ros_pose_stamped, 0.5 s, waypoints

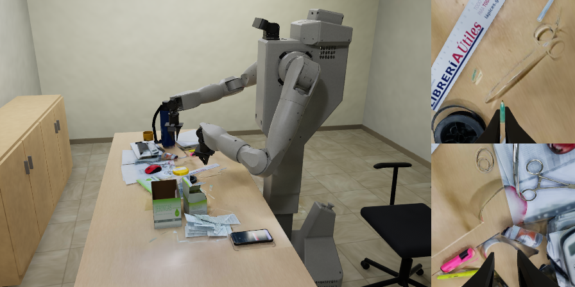R 552 -351 159, 0 0 -100, 99 -16 0, 22. L 390 -136 86, -8 -27 -96, -91 41 -4, 5. Camera 574 1788 904, -12 -93 -34, -99 12 0
right_pose: {position: {x: 0.5520, y: -0.3514, z: 0.1587}, orientation: {x: -0.761, y: -0.649, z: 0.001, w: 0.001}}
right_gripper: {position: 0.0220}
left_pose: {position: {x: 0.3897, y: -0.1359, z: 0.0863}, orientation: {x: 0.536, y: -0.833, z: 0.093, w: 0.106}}
left_gripper: {position: 0.0048}

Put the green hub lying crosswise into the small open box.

right_pose: {position: {x: 0.5522, y: -0.3517, z: 0.1587}, orientation: {x: -0.761, y: -0.649, z: 0.001, w: 0.001}}
right_gripper: {position: 0.0224}
left_pose: {position: {x: 0.4232, y: 0.0648, z: 0.1353}, orientation: {x: 0.340, y: -0.939, z: 0.054, w: -0.005}}
left_gripper: {position: 0.0000}
